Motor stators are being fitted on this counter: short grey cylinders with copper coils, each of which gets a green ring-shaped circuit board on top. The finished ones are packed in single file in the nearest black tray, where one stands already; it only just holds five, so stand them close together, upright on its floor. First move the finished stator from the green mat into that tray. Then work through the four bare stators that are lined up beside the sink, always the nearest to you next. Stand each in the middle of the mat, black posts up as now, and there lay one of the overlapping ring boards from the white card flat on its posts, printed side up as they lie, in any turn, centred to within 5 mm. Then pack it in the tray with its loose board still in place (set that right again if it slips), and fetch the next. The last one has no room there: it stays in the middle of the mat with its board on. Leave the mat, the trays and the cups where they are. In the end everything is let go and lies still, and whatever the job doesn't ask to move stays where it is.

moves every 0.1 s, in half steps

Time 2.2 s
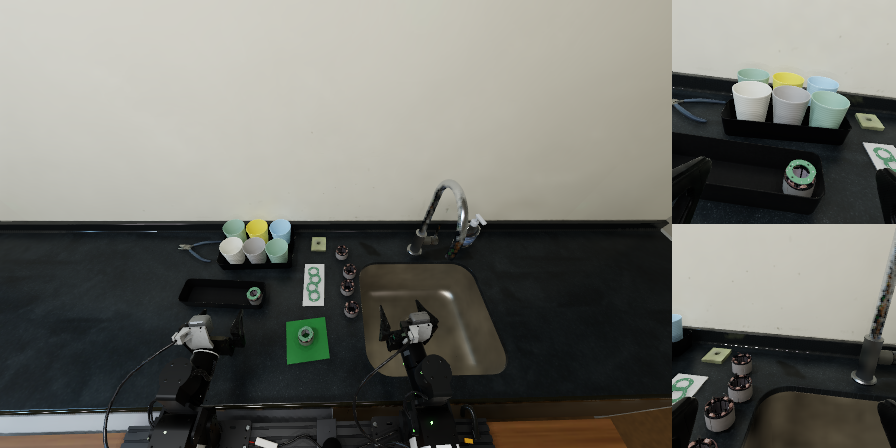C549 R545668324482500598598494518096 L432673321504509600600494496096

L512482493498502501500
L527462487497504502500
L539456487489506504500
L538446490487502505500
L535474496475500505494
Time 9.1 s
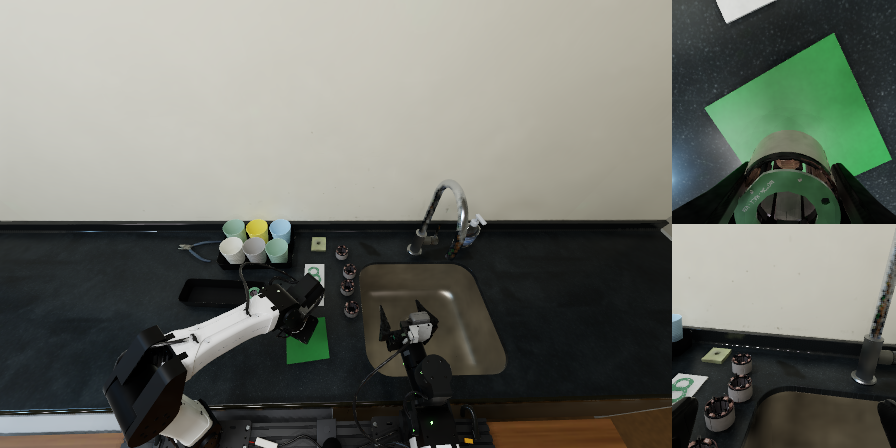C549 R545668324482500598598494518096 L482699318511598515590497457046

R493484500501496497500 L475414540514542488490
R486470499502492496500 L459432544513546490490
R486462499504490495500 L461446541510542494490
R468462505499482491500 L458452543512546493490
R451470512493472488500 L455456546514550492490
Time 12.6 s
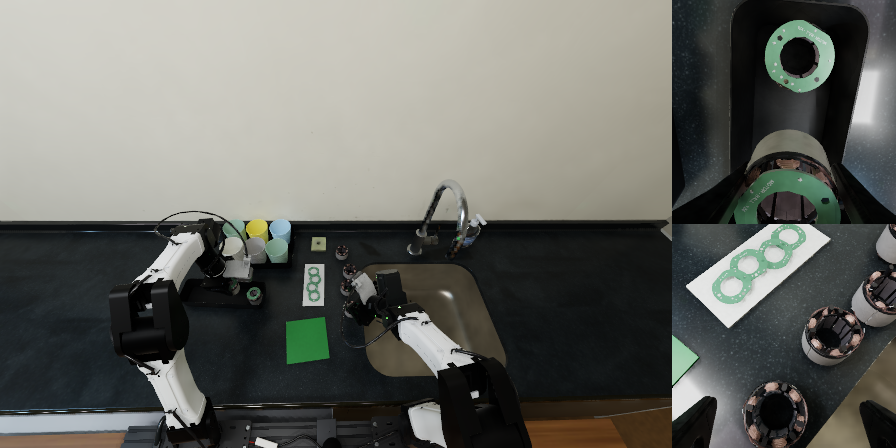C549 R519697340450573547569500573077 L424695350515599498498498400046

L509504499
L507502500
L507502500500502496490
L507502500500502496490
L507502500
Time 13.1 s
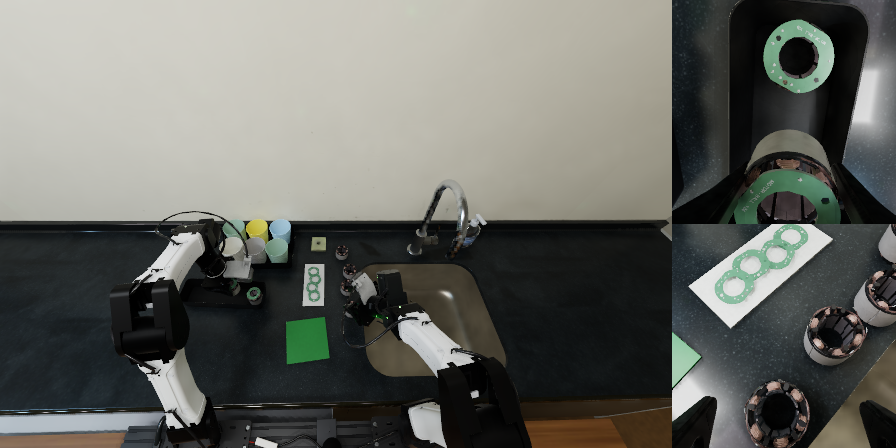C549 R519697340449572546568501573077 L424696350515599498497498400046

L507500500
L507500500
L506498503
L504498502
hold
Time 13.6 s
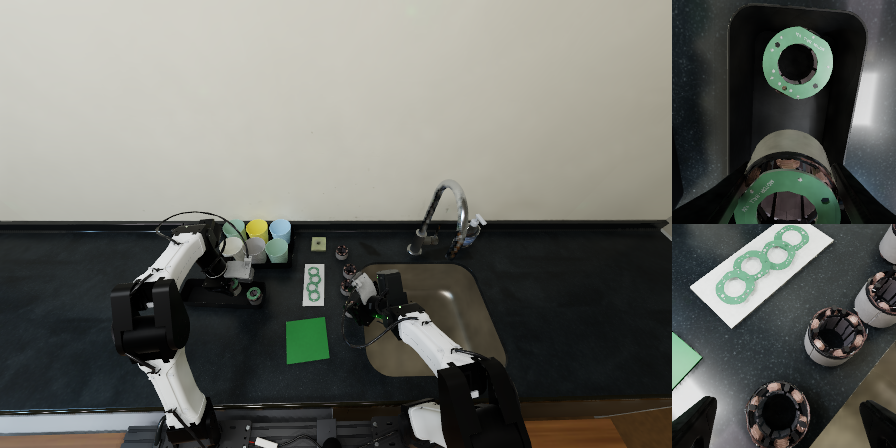C549 R519697340449572546568501573077 L425696350517599497497498400046

hold
hold
hold
R498514501 L503510501
R497526502 L506520503
R497546499 L507538500
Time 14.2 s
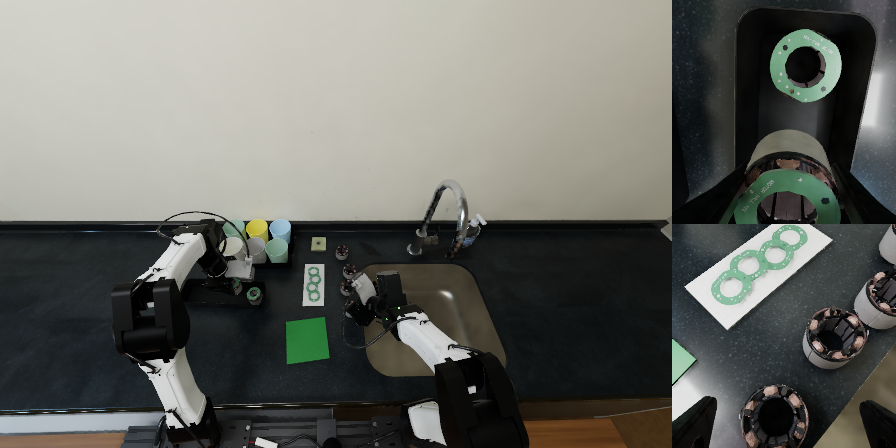C549 R519699340448571547568500573077 L425697351517599499496500400046

R497558499 L508552493
R498558497 L507556489
R499556494 L508552491
R500542496 L507542492
R501532497 L505536493
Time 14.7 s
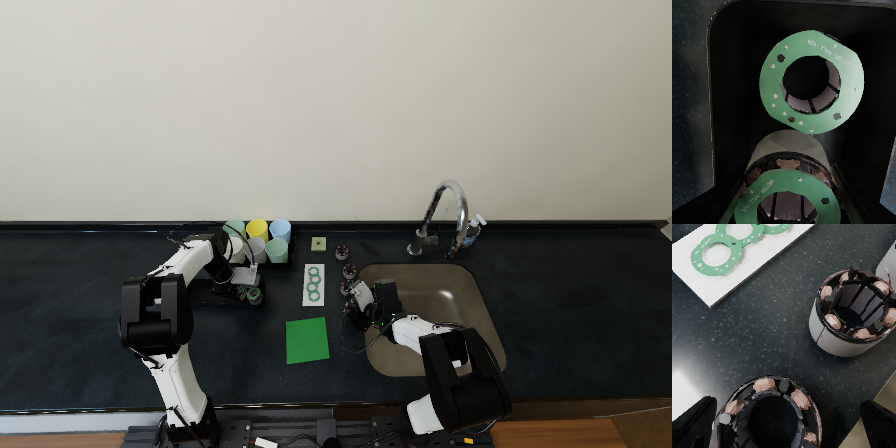C549 R519711340449572547568501573077 L427707351517599499495500400046

R500516500 L502528492
R500506500 L502524492
L502518492
L500514493
R500500500502500499486 L500510493
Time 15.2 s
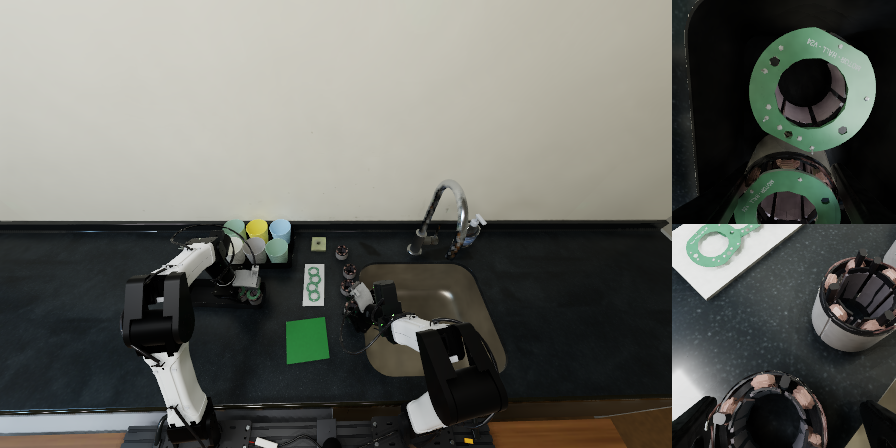C549 R519712340449572546568501573073 L427710351517599498494499400046

R500500500502500499486 L500508493
R500500500500500500493 L500508493
L500508493
L499506494
L500502496
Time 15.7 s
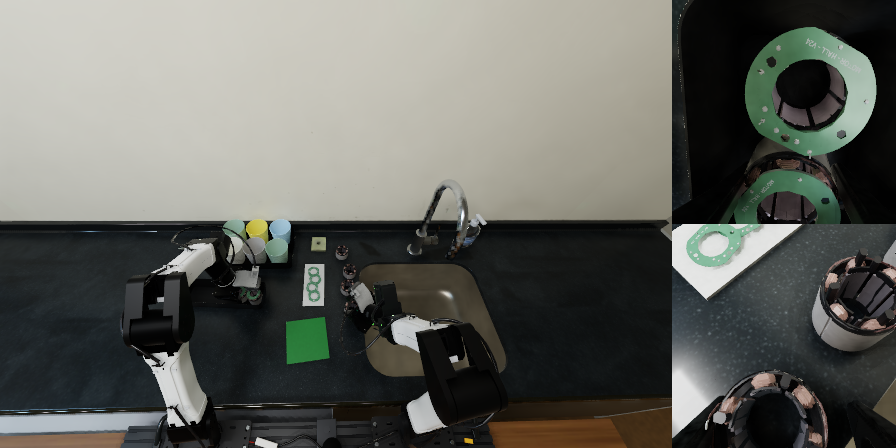C549 R519712340449572547568501573063 L427710350517599498496499400046

R498486508505500501463 L500502496500498500514
R496472516510500501463 L500502496500500500509
R498472517510502501481 L500502496500500500506
R497472515510502501480
R497472515508500502480 L498476504507500500500
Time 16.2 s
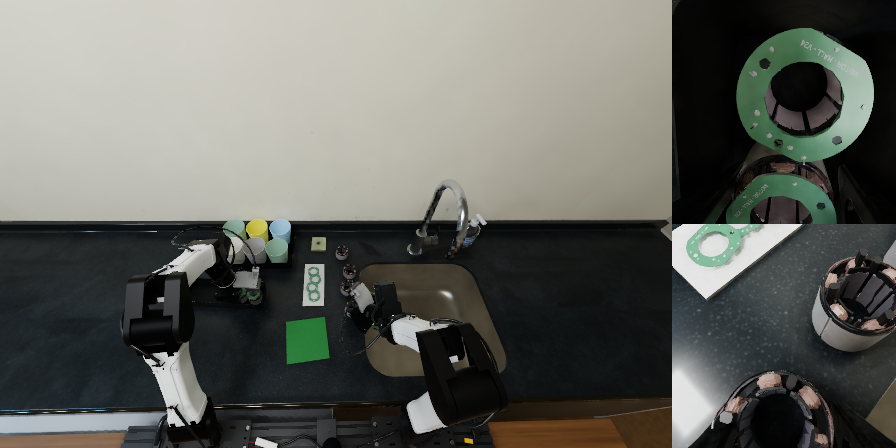C549 R519712340449572547568501573046 L427711350517598498497498400054

R497472515508500502490 L498456508513500502500
R497460518513500502490 L498438508517500502500
R496448521515500503490 L497424511523500503500
R490436522517500502490 L500412512522500501500
R484430521518500499490 L503406510517500502500
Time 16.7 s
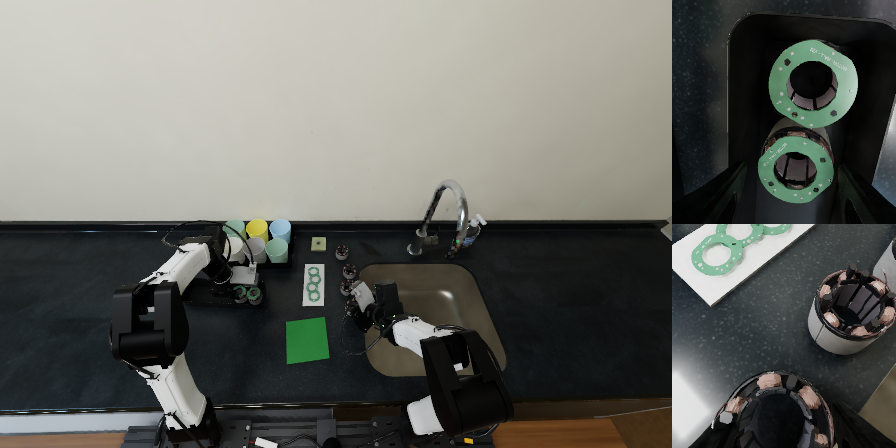C549 R519709340449572548568499573046 L427701351516598506497507400054

R480428525517502497490 L506402510515500503500
R455424514517500502490 L518410524519492501500
R434426501516500504490 L531422526518482499500
R431434491514502508490 L534438520515478498500
R431448484509506508490 L534454515510470497500
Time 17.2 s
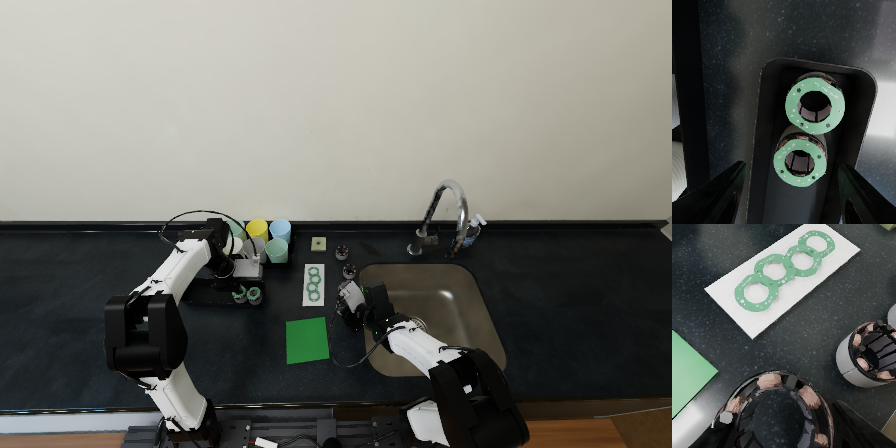C549 R510701337449569551566494575046 L433692352517598512503511401054

R431462477507508508490 L534464515509464495500
R430470471504508507490 L533470513507462496500
R433474467502510508490 L535476512507460496500
R433476464502512508490 L532480507504458495500
R434476466502512508490 L530484504502458496500
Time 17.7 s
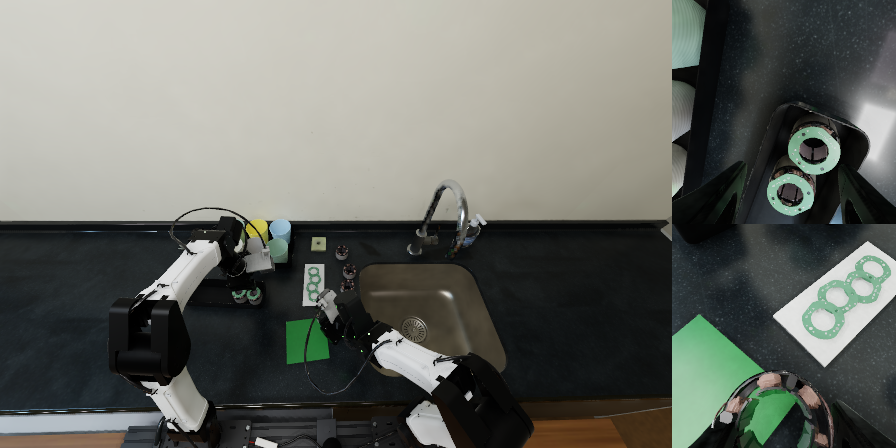C549 R495699328447569549564495576046 L441690353518597516524512404054

R449476476502514508490 L534484503502452496500
R463474487503514510490 L541484507504446495500
R467474496505514509490 L547484505504442495500
R465474495505510509490 L545486506501438495500
R461474492504508507490 L544486505501436495500
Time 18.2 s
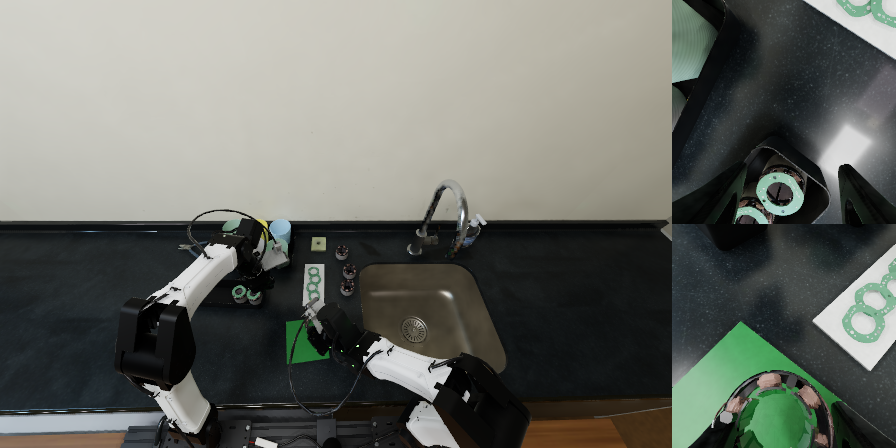C549 R488699322447569550566497575046 L453690353516597520552509415054

R459474493504508507490 L543486507501434495500
R465474499504508507490 L543488507501434495500
R469472506505508509490 L543488510501434495500
R471470510507508508490 L543492515501434495500
R468470509507506508490 L543494519503434494500
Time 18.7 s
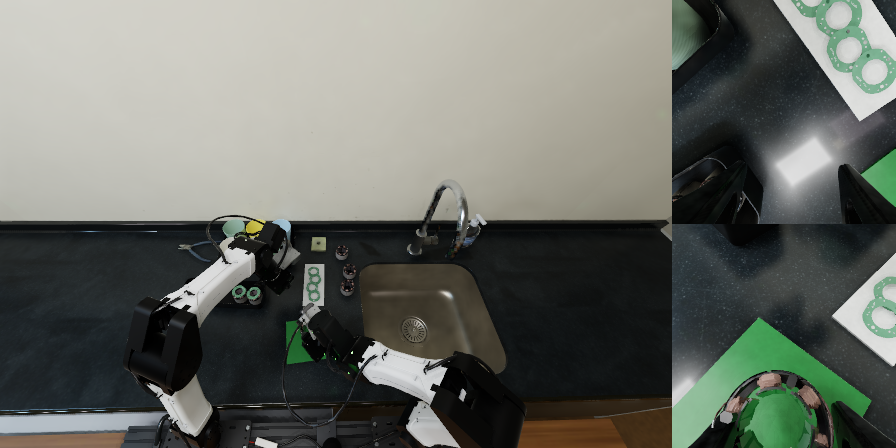C549 R485700318449570549567497574046 L465690352513597522578503438054

R466470508507504508490 L546496524503434494500
R467468510505504509490 L546494529504434495500
R472472511505504509490 L547494530506434494500
R477478513504504507490 L546496529506434494500
R481484511503504505490 L546500529504434495500
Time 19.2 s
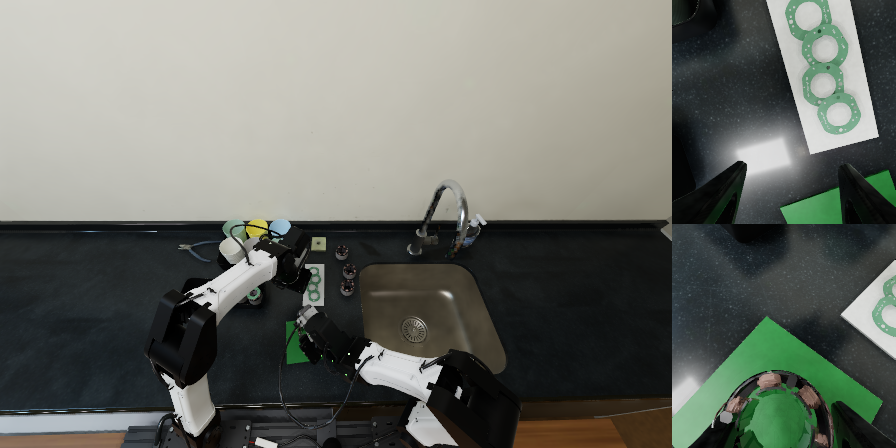C549 R484701317449571549567498574046 L477693352509597523595498470054

R484486512501504506490 L547500530506436494500
R485488511501504506490 L546504529504436495500
R485492511501504506490 L543506523505436497500
R487494510500502504490 L539510524503438498500
R491498508 L534514522503442498500
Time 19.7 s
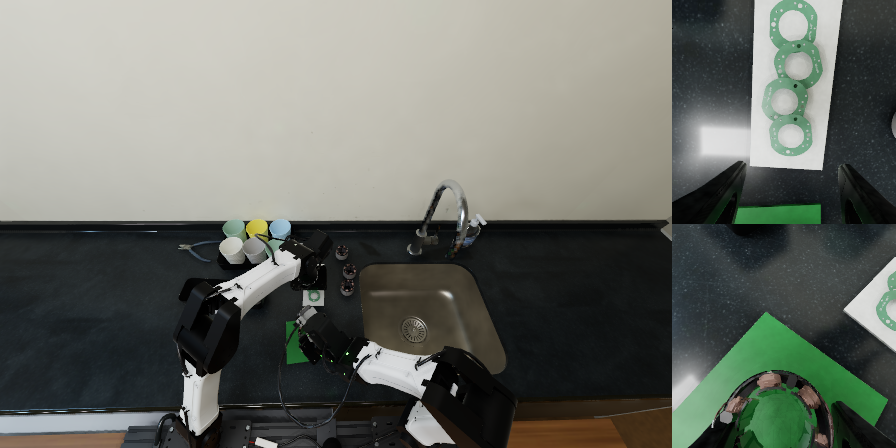C549 R484703317450572548568498574046 L488697353505597523600494504054

R492498507 L516520521502458503500
R494498506500502504490 L500524516501472506500
R495502503 L490520515502484508500
R496502500 L490512515505492509500
R498504501498502501490 L489512513503496510500
